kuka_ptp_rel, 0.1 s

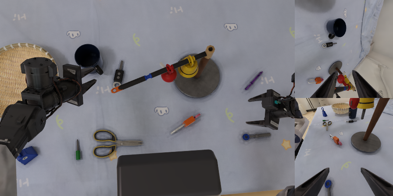R joints -18 103 -64 38 41 -92, 311 -315 112, 11 58 -81, 96 -27 -6, 71. L joints -13 93 -74 9 -24 -92, 424 168 250, 51 -59 -63, 72 -10 68, 32. Camera 168 32 1002, 23 -2 -97, -8 -100 0

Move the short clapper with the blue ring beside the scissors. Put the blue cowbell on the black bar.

R: PTP_REL {A1 -1.89, A2 1.09, A3 0.20, A4 0.81, A5 -0.39, A6 -5.12}
R: GRIP(71.5)
L: PTP_REL {A1 0.89, A2 -0.48, A3 0.29, A4 1.42, A5 0.76, A6 2.79}
L: GRIP(32.0)
